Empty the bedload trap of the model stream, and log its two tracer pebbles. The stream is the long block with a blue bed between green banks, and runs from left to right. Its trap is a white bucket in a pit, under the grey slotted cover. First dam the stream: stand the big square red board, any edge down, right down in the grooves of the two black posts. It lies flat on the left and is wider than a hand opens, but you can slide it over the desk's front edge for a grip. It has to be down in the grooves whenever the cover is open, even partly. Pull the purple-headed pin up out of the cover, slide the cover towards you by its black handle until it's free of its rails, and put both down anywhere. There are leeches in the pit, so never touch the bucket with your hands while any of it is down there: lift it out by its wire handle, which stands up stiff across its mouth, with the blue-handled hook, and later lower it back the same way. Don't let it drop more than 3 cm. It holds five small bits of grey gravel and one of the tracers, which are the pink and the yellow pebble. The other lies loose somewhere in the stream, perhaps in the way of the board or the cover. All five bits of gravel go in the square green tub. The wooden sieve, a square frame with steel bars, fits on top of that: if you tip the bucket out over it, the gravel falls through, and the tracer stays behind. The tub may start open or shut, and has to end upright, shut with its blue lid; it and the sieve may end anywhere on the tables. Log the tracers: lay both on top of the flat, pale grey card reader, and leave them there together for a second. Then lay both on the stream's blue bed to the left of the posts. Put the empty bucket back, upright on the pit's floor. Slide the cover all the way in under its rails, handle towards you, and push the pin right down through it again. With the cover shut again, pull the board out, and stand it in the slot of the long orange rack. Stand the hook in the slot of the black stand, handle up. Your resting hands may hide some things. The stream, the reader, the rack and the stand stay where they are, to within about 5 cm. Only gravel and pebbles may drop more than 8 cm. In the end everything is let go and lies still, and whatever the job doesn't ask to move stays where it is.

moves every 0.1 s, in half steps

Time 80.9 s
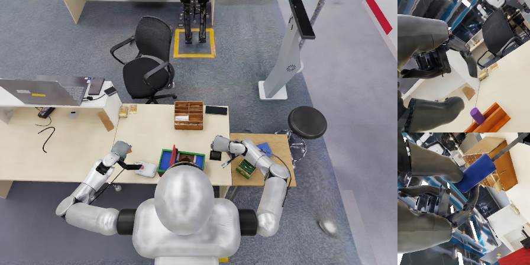C561 R531813401494568573400495496019e595764333 L398810387474590536452521415036e362767297

R501510498
R501512498
R499514497
R499514497
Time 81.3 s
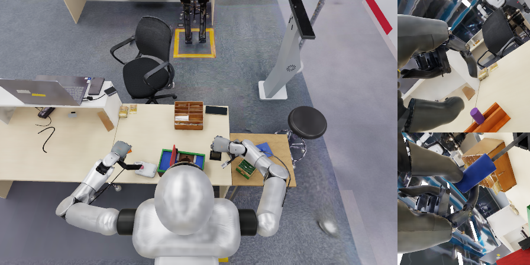C561 R531814401494568573400495496019e595764333 L398810387474590536452521415036e362767297

R499508497
R501508498
R501512498
R501514498
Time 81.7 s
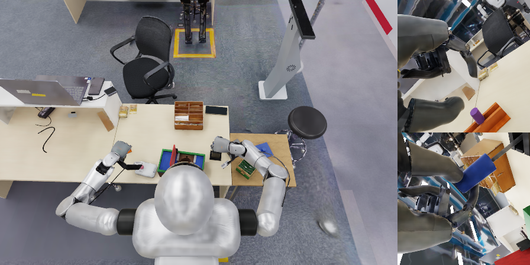C561 R531816401494568573400495496019e594765333 L398810387474590536452521415037e362767297

R499514497
R499508497
R499510497
R501512498
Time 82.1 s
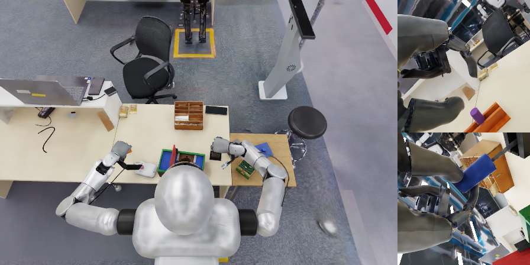C561 R531817401494568573400495496019e593765333 L398810387474590536452521415037e362767297

R501514498
R499512497
R499508497
R499510497
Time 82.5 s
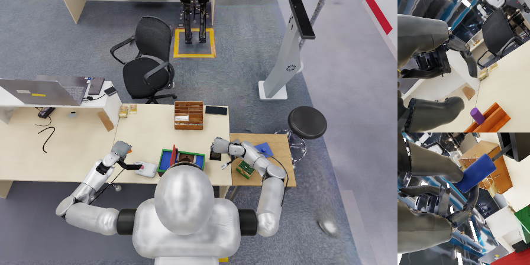C561 R531819401494568573400495496019e592766333 L398810387474590536452521415037e362767297

R501512498
R499514497
R499514497
R499510497
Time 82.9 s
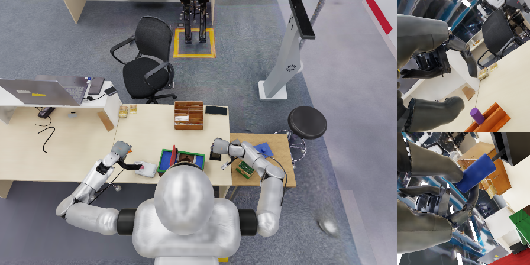C561 R531821401494568573400495496019e591767333 L398810387474590536452521415037e362767297

R501508498
R501510498
R501514498
R499514497
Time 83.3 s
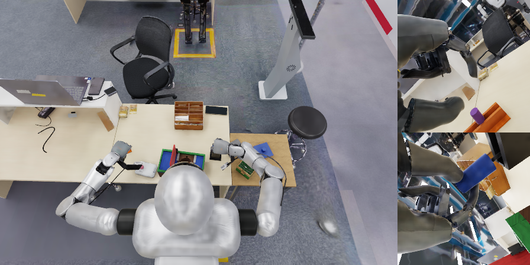C561 R531822401494568573400495496019e591767333 L398810387474590536452521415037e362767297

R499510497
R499506497
R501504498
hold
hold
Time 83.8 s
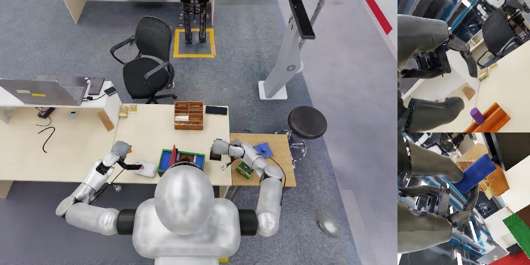C561 R531823401494568573400495496019e590768333 L398810387474590536452521415037e362767297

hold
hold
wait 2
R500500500500500500531
R500500500500500500531
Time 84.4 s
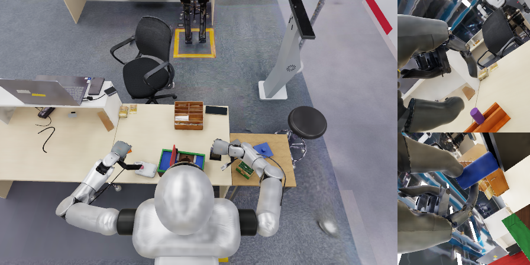C561 R531823400494568573400495496031e590768333 L398810387474590536452521415037e362767297

R500500500500500500519
R500500500500500500505
hold
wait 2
R500470500
